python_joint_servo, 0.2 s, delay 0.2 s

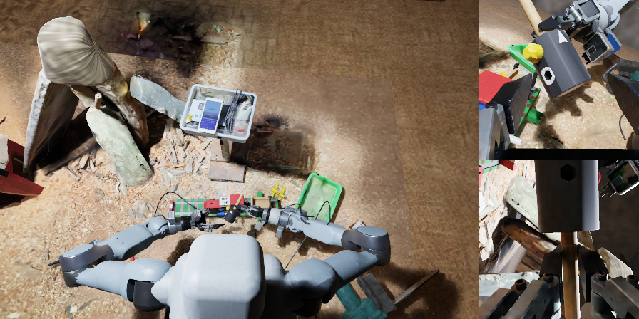R joints -19 35 -73 91 -74 -9 45, 337 -7 292, 25 97 -5, -45 17 88, 14. L joints 50 -27 38 -93 -60 -28 43, 283 58 279, 20 -97 -11, -91 -23 33, 68. Camera 25 -30 1568, 40 1 -92, 3 -100 0
right.servo_j([-0.329, 0.609, -1.278, 1.596, -1.289, -0.149, 0.792])
right.gripper.move(0.014)
left.servo_j([0.877, -0.477, 0.665, -1.629, -1.045, -0.487, 0.742])
left.gripper.move(0.068)

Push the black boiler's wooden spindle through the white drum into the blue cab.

right.servo_j([-0.369, 0.627, -1.275, 1.567, -1.293, -0.209, 0.829])
right.gripper.move(0.000)
left.servo_j([1.006, -0.499, 0.625, -1.619, -1.230, -0.463, 0.758])
left.gripper.move(0.069)
